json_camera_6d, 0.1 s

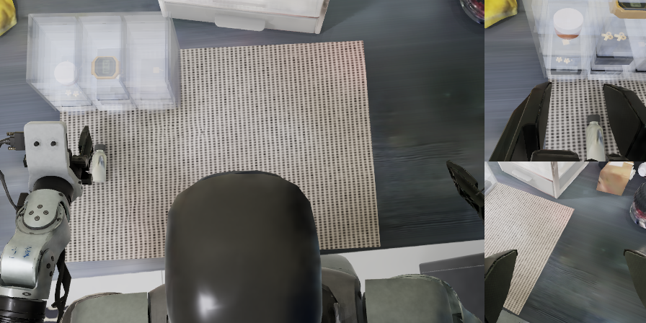R 277 -12 816, -39 -60 70, 89 -44 12, 82. L -235 -39 977, 1 -70 71, 100 1 0, 41. Camera 1043, 0 -18 -98
{"right": {"position": [0.277, -0.012, 0.816], "rotation": [-0.235, -0.668, -0.706, 0.890, -0.440, 0.120], "gripper": 0.082}, "left": {"position": [-0.235, -0.039, 0.977], "rotation": [0.007, -0.715, -0.699, 1.000, 0.011, -0.002], "gripper": 0.041}}

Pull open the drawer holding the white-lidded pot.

{"right": {"position": [0.277, -0.012, 0.816], "rotation": [-0.236, -0.667, -0.706, 0.890, -0.440, 0.119], "gripper": 0.082}, "left": {"position": [-0.242, -0.038, 0.975], "rotation": [0.004, -0.718, -0.696, 1.000, 0.011, -0.005], "gripper": 0.042}}
